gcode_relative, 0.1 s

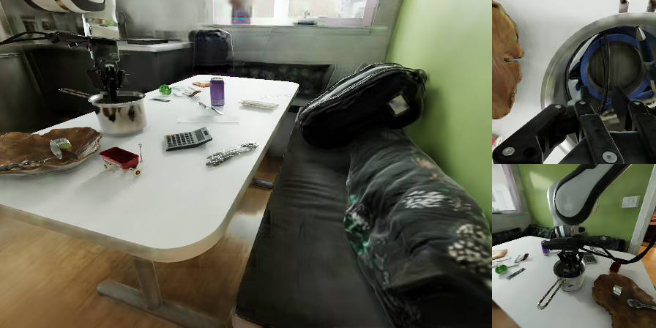R 567 316 111, -15 -6 -99, 86 49 -16, 28. Camera 266 -514 324, 66 56 -50, 65 -76 3

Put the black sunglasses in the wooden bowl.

G91 G1 X0.2 Y0.3 Z-1.0 A0.0 B0.0 C0.0 S28.2
